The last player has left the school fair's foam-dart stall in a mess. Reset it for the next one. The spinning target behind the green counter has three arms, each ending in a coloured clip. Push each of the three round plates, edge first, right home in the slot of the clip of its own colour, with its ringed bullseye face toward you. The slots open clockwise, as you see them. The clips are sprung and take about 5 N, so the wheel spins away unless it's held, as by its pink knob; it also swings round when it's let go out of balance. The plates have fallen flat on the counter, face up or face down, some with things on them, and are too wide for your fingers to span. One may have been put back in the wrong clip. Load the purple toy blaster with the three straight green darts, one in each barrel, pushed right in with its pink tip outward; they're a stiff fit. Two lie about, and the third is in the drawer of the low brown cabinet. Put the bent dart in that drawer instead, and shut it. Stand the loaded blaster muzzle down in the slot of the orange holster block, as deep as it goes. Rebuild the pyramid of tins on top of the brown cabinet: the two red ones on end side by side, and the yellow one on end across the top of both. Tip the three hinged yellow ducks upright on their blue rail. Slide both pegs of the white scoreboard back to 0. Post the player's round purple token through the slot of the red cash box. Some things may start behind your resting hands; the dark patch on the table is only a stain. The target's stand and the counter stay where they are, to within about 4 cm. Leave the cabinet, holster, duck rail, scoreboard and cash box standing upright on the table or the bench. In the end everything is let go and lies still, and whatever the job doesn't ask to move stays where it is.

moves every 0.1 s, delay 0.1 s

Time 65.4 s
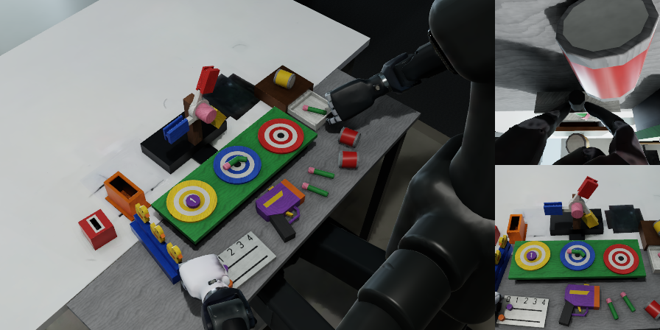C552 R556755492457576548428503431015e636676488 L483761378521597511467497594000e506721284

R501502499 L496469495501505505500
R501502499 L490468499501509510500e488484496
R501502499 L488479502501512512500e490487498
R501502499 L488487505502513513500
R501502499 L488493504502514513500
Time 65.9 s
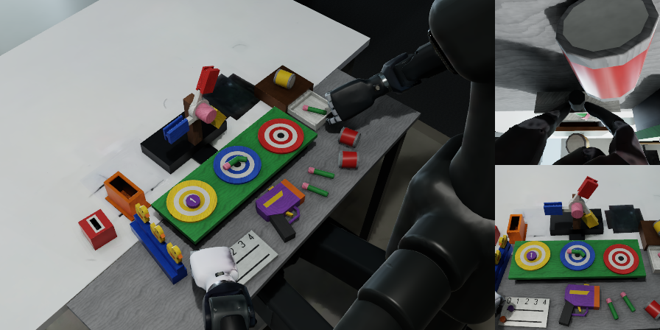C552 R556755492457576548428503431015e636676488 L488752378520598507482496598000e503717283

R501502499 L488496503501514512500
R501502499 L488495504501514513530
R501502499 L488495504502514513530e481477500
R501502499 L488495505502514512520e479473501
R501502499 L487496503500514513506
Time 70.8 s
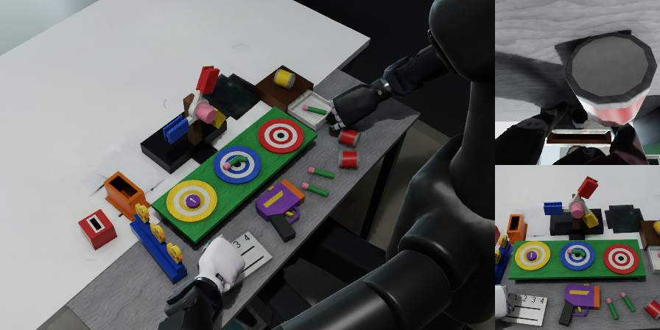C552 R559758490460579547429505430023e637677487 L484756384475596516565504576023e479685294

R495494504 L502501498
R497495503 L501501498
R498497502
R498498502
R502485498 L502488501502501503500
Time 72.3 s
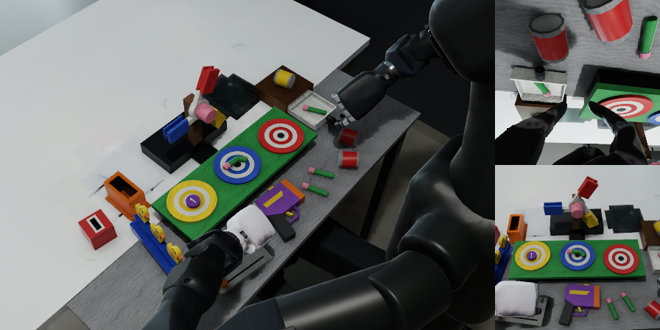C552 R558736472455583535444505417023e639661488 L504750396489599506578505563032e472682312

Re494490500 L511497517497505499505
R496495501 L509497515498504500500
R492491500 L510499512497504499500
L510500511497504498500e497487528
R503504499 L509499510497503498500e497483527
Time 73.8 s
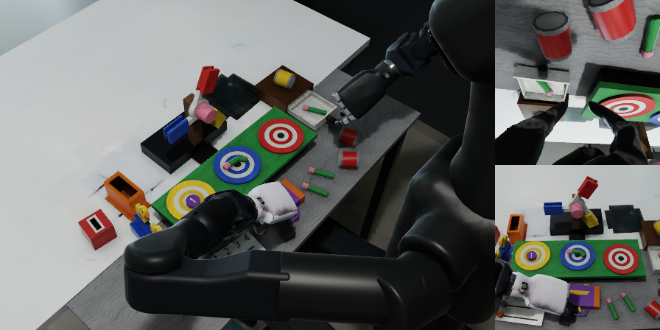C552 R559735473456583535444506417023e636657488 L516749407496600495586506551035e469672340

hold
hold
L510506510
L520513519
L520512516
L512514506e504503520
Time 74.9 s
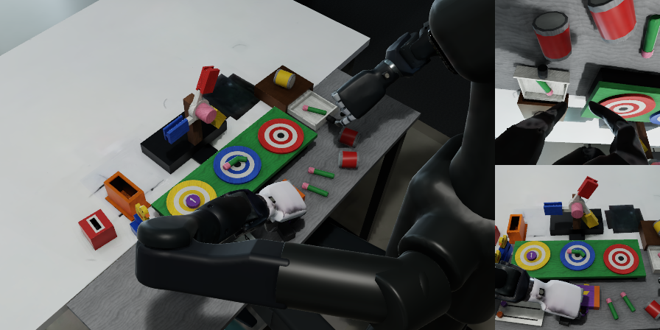C552 R559735473456583535444506417023e636657488 L522757413496600496586505551031e471675350

L499503499499499500487
L499503498499500500486
L500503498499500500486
L499491498501500502490
L500479498503500503490
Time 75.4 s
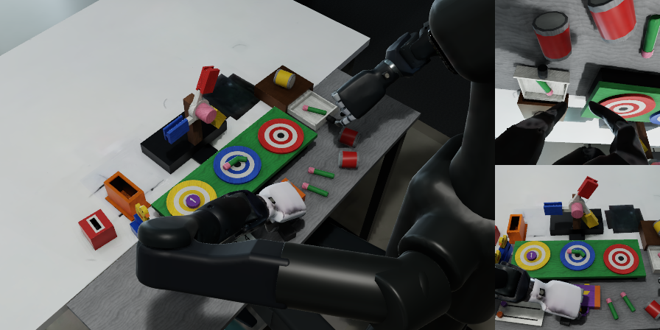C552 R559735473456583535444506417023e636657488 L522758413497600496586505551027e470675350

L501463499506500506490e497469493
L498451503510500509490e497463490
L499464503507501507490
L500482502503501502490
L498495502
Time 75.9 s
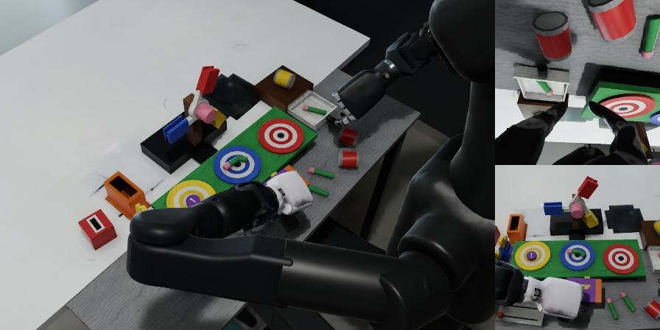C552 R559735473456583535444506417024e636657488 L522745412488599503585508552027e470666347

L499497502
L499497502
L499497501
L500497501
L499498501
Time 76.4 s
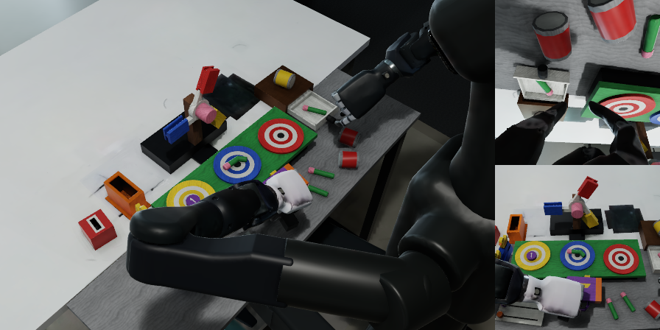C552 R559735473456583535444506417024e636657488 L522744412488599503585509552027e470665347

hold
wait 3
R494509490499496498500 L500496501504498498490
R488518480498493497500 L499493503508496495490
R483525473498490496500 L499492503510495492490
R488520478498492497500 L500497499506496494490
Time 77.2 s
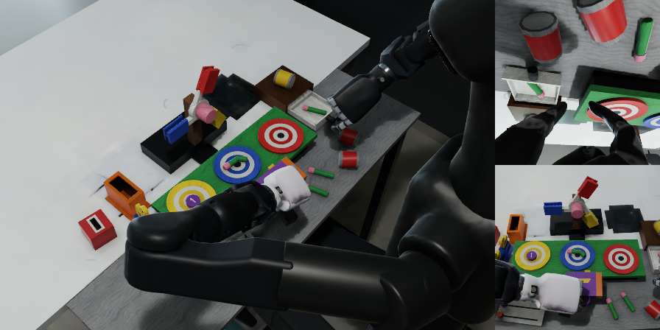C552 R556737471456583534446506416024e633658488 L521742414490599509584504554027e469665345

R488521477498492497500 L500497499506496495490
R487524474498491496500 L501494501508496493490
R485528470497489495500 L500493501510496492490
R489520476497491497500e468510498 L499497499506497495490
R495511486499495498500e480502498 L499495500508496493490
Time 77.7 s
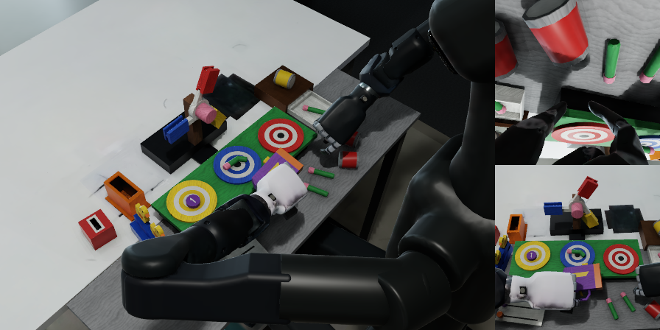C552 R550748460457587524459505409024e619665489 L520738416499597522580487559027e468671336

R496502495 L500490503513494490490
R494496500 L498489503515492488490e503530470
R497498500 L499491500514492487490e505535470
L499491501514492487490
L498492501514492488490
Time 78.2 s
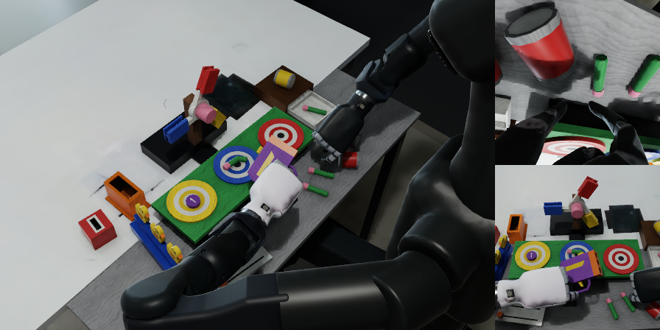C552 R550750457458588522463505407024e615665488 L520731418510590542571464560027e469679327

Re495495499 L498491502514492488490e511538477
Re494494499 L498491502515492488490e514542476
R498498500 L498492501515492487490
R498498500 L499493501514492487490
L501491503514493487490e520543487
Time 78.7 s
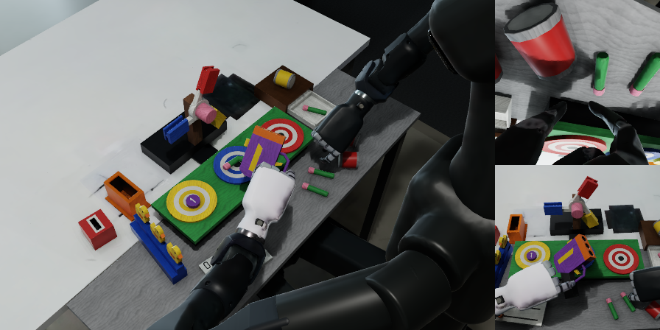C552 R549750457458588523462506408024e614664488 L517723421519571567552434555027e474696317

R502502500 L501490504515493487490e524547487
L500491503516492487490
L500492502515492487490
L501491503515493487490
L501489504515493487490e536547498
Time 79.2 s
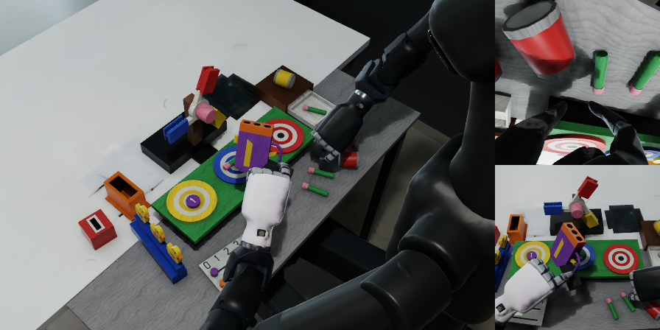C552 R549749457457588523462506408024e613664488 L516716423521547585532414540027e483713314

L500489505515493487490e542550499
L499490503515492486490
L499491503515492487490
Re496496499 L500489504515492487490
Re496496499 L501493503510495492490e537530506
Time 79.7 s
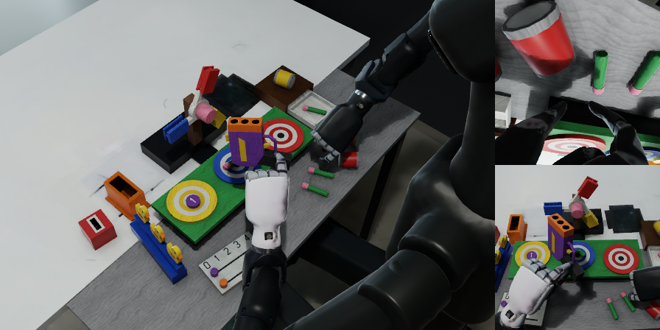C552 R549750457458588523462505408024e613664488 L514709425517520596510402518027e498731317

R498498500 L502494502509496493490e540530506
R498498500 L499495501509495491490
L499495502509495491490
R502501500 L502496501506497495490e529517507
L500496501506497495490e533517508
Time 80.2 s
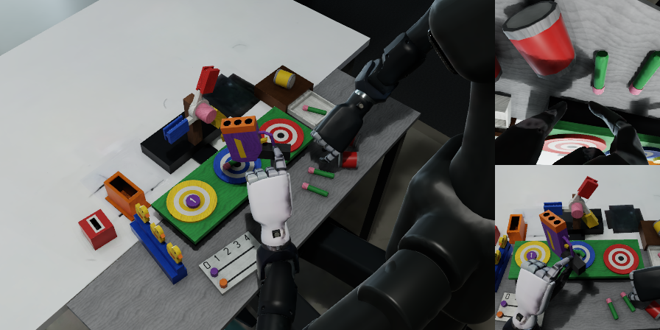C552 R549750457457588523462506408024e612663488 L514705426512505599499400505027e510741321

L499495501507496494490
L500495502508496493490
L502494502508496494490e534514515
L501497501505497496490e528511509
L501500500502499497490
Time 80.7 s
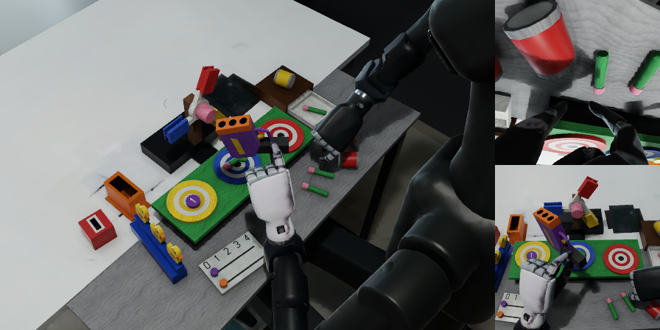C552 R549749458457588523462506408024e612663488 L513701427507493599492401493027e523747326

L501502499
L502501500
L502501500
L502501500
L502501499
hold
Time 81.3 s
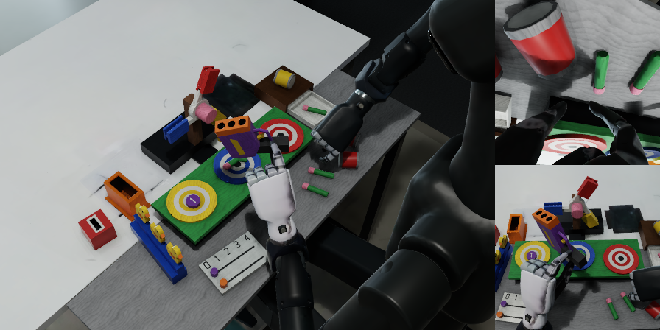C552 R549750458457588523462506408024e612663488 L512701427506490599489401491027e526748328

hold
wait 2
R492506493
R485511487500499501500
R484514482
R488513483
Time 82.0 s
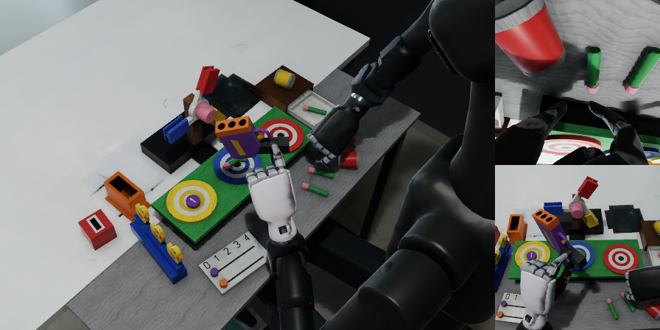C552 R546751455456587523463505407024e609665487 L513701427506491599489401491027e527748327

R493514490
R496514496
R498514499
R500510499
R501509499
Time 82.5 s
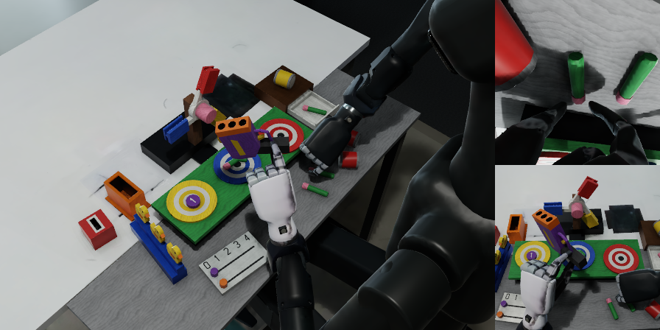C552 R543756453457587523463506407024e605669486 L513701427506491599489401491027e527748327

R500509499
R500508500
R501509499
R501509499
R501507499
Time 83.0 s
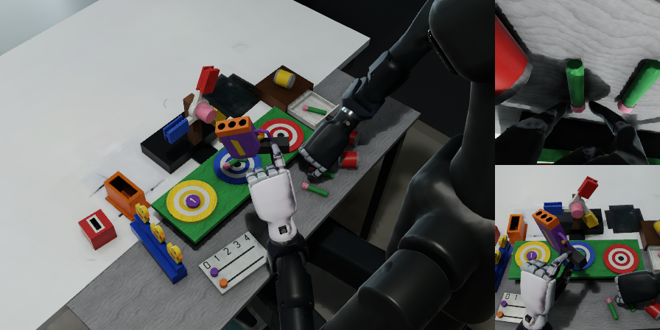C552 R542759453456587523463505407024e604671486 L513701427506491599489401491027e527748327

R501505499
R501504498
R501504498
R501504498
R501504498
R501504498
R502504498
R501504498
R501504498
R502504498
R501504498
R501504498
R501503498
R501502498
R501502498500499499473
R501502498500499499473
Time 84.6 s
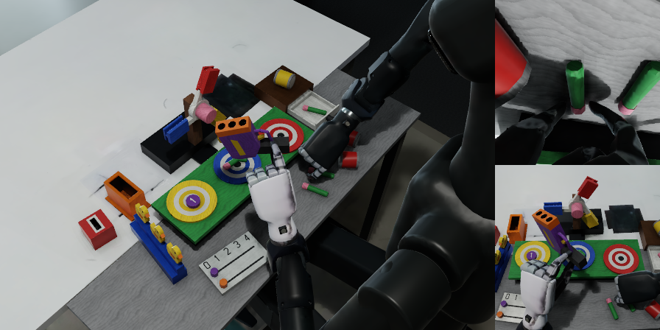C552 R542759453456587522463505407019e604672486 L513701427506491599489401491028e527748327

R501502498500499500491
R501502500500499500491
R502502500500499499491
R501491500500501500491
R501481500500502500491
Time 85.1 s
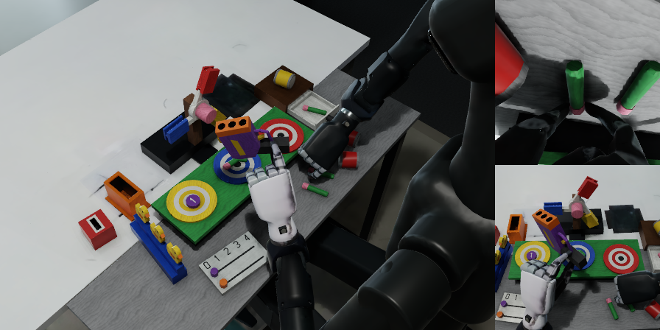C552 R542759452456587522463505407014e604672486 L513701427506491599489401491028e527748327

R501465500500507500491
R498451504501512500491
R498463504501508501491
R498480506501503502491e511489502
R499493505
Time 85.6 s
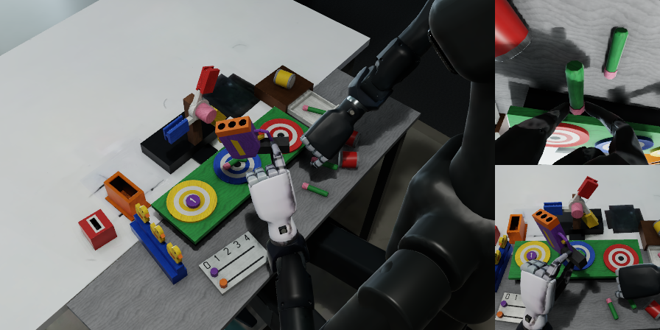C552 R542746451459588525454505411014e608663487 L513701427506491599489401491028e527748327

R503500503
R503501501
R502501500
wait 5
R494477496504498507491
R488454492507496514491
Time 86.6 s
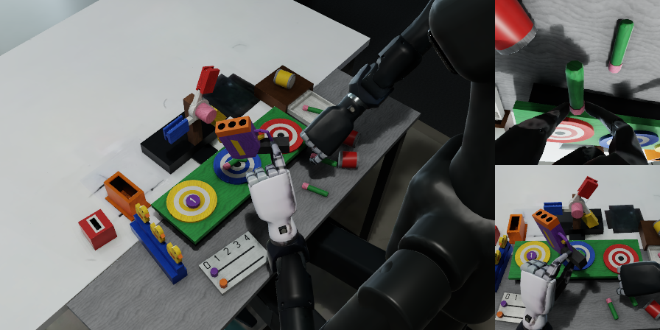C552 R542745452459587527453505412014e610662487 L513701427506491599489401491028e527748327

R483437490509494519491
R482433494510494520491
R483435493510494519491
R481435492510494519491e514481499
R480435491510494519491e512485499
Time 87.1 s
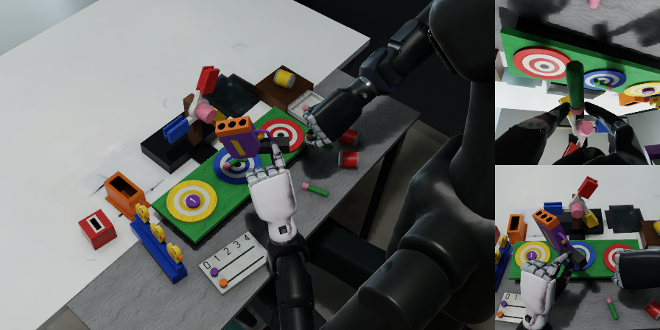C552 R535719446434568532461506408014e614652487 L513701427506491599489401491028e527748327

R484441491509494518491
R484445490509493517491
R479442487509492518491
R475439484508490519491
R474442482508489519491e490492497
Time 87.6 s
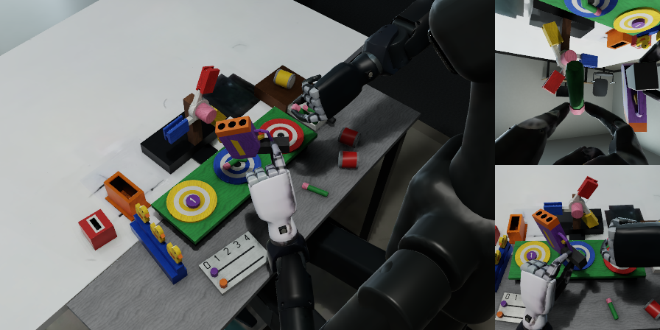C552 R525693442414540531470509405014e616646486 L513701427506491599489401491028e527748327

R471445481507488519491e484497497
R472454480506488516491
R470461479505488515491
R467458475505486516491
R463462471503485516491
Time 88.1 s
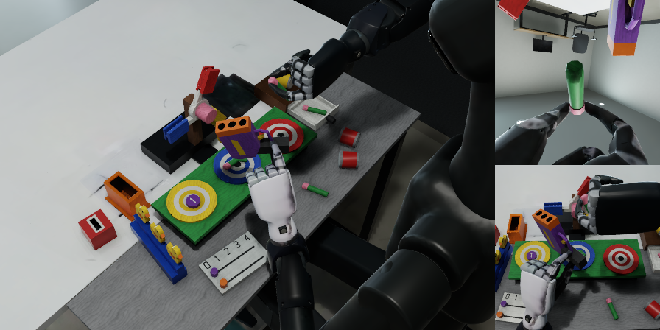C552 R511669435402510516485513402014e609644484 L513701427506491599489401491028e527748327

R461470469501484516491e454519491
R462489469497485512491e451534491
R465512473493487505491
R469526477493489501491
R480515481494492502491
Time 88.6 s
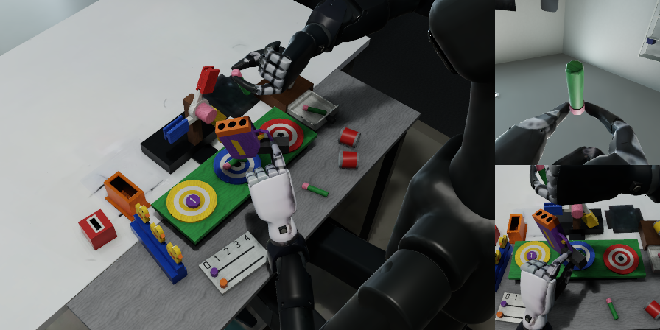C552 R494659424401488494505510401014e591652480 L513701427506491599489401491028e527748327

R488513485496495501491e481532493
R491513489496495501491e486533495
R491522494495496499491
R491525494496496499491
R494515493497497500491
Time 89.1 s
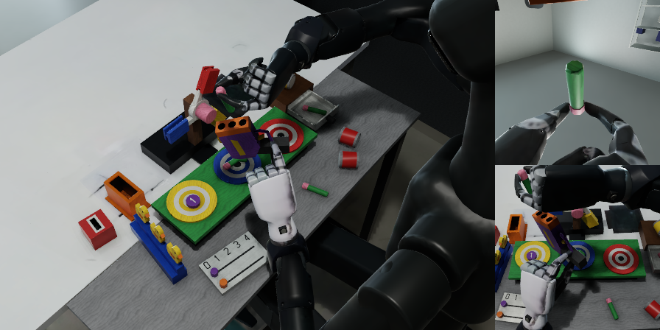C552 R489663420402485488512504401014e583663477 L513701427506491599489401491028e527748327

R497510496
R500508498e498520498
R501507500e500521499
R501513501
R501517501
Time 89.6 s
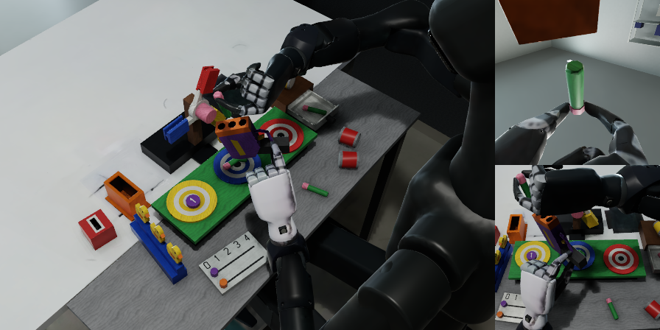C552 R488665419403482486514502401014e582670476 L513701427506491599489401491028e527748327

R501508501
R500503500
hold
hold
R500500498
R500500498
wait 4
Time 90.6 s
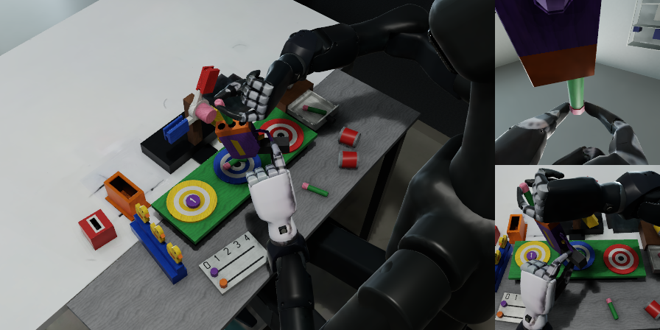C552 R488670420402484486514501401014e582673476 L513701427506491599489401491028e527748327

R501502501501499500491
R501504501
R501506503502500500491
R501506503
R501504502e501507500
R500501502e501506500
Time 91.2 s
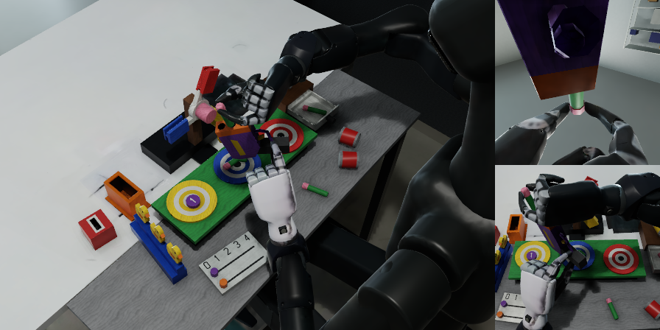C552 R488672420402485484515504401014e582673476 L513701427506491599489401491028e527748327

hold
hold
hold
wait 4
R500501502
R500502503500500499491
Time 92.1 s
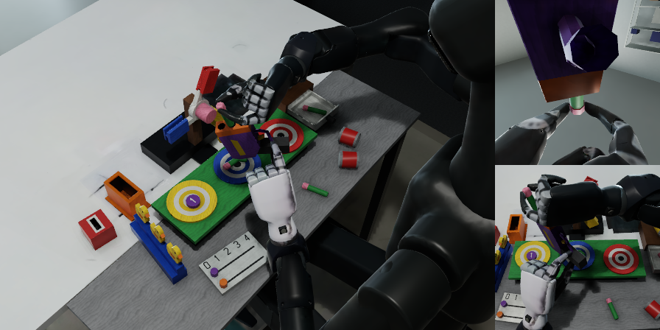C552 R488673420402484484515504401014e582675476 L513701427506491599489401491028e527748327

R500503503
R500503504
R500504504
R500503505
R500503505500500500491
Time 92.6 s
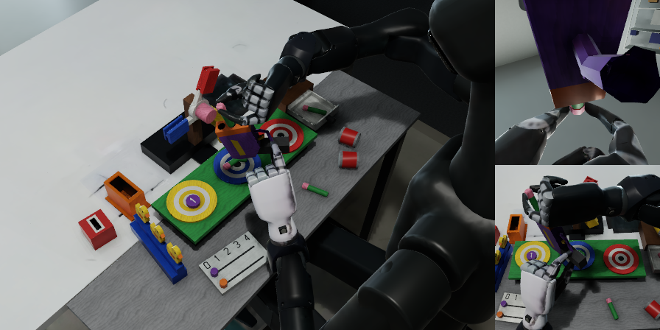C552 R488674421402486484515503401014e583675477 L513701427506491599489401491028e527748327

R500503504e501508500
R501505503503508501491e508509503
R502508501505516501491
R506508498501502499491
R507507500496487498491
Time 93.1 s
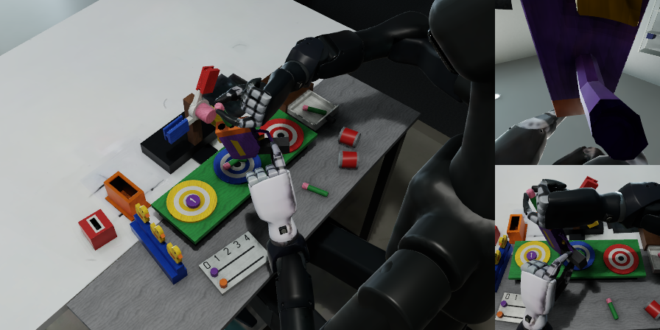C552 R488675422402484493506507400014e584678477 L513702427506491599489401492028e527748327

R501507506495486497491
R498508505496491497491 L498498499
R498508502497492498491 L498497499
R499508501497491498491 L498496499
R498508501499499498491 L499496499
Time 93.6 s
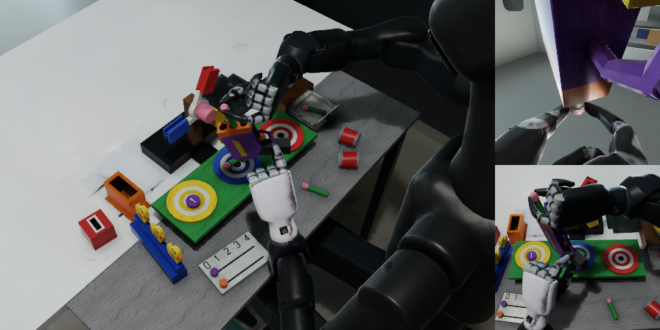C552 R490676423405484474526500403014e582679476 L513703427507492599488401493028e527748327

R498508500502506499491 L499497498
R501509500505509500491 L500497499
R503511502505510500491 L502498500
R503511503503506499491e510507504 L502498500
R503511503502502498491e506507502 L502499500
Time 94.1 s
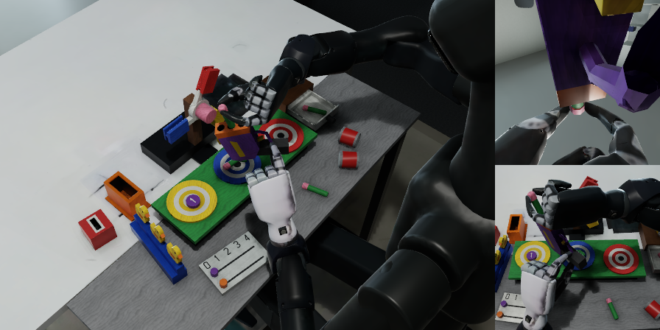C552 R489675422403483482518503402014e583679476 L512702427505492600488401492028e527748327

R501512503501501497491
R500512502501501497491
R500512502502501497491
R501512502502501497491
R501511501501500497491
R500509501
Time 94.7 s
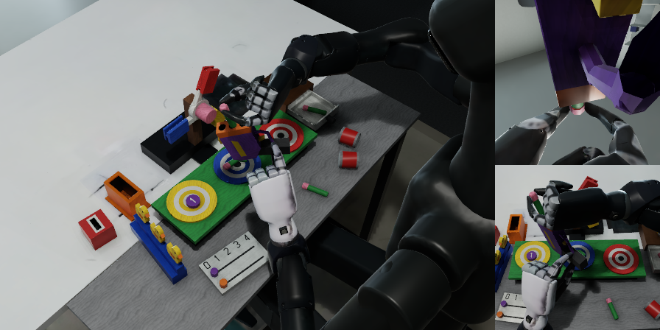C552 R490675422403483484516503401014e584681476 L513703427506492599488401492028e527748327

R500509501
R500509501
R500509501
R500509501
R500509501
R500509501
R500509501
R500509501
R500509501
R499506499504508499491
R499504497506516500491
R502505497507519500491
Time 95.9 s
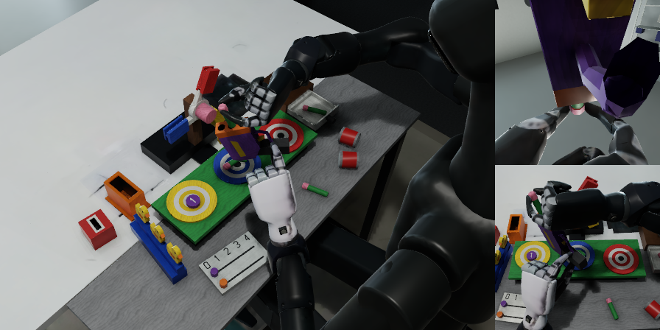C552 R489675422402483491508505400014e585680477 L512702427505492600489401492028e527748327

R504506498507518500491
R504507498502502499491
R504503497496486498491 L500502502
R500496503492482498491 L500506504497500499490
R498495503492482498491 L499507504497500499490
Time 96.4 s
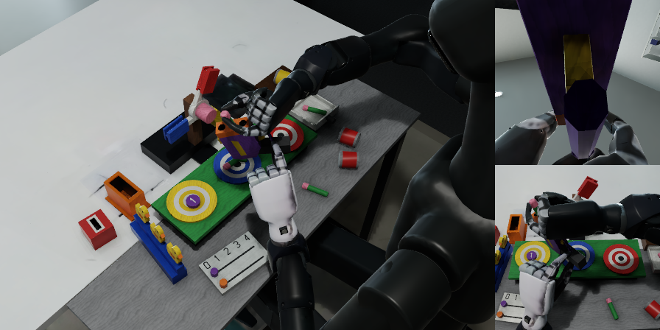C552 R490679422401486495503510401014e587680478 L513700426506489599490401490028e527748327

R498494501498498501491 L498505502
R497494499504513504491 L498504501
R501491497506518505491
R503491498505517505491 L502502501
R504492498500502503491e503503501 L502502501
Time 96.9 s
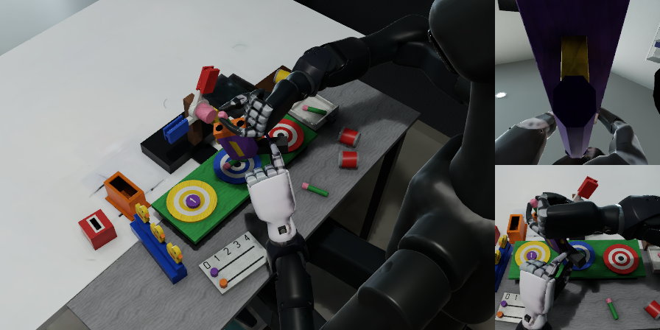C552 R489680423401485504494512401014e587680478 L512701426505491599489401491028e527748327

R504493497495487500491 L501501500
R501495500492481498491
R499494501491481499491
R498493499494489501491
R497492498498497502491 L498500500
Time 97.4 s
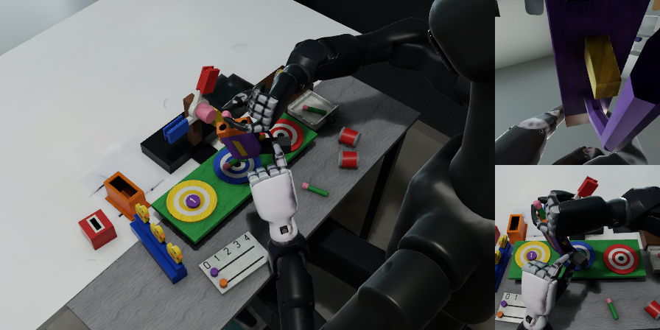C552 R491681423402488486513505401014e586681477 L513702427506491599489401492028e527748327

R498491497
R499490497
R499491497
R500491497
R500493498
R500494499
R500495499
R500497499
R500498499
R500498499
hold
R501500500501503501491
R501502501502507501491
R503503501503509501491
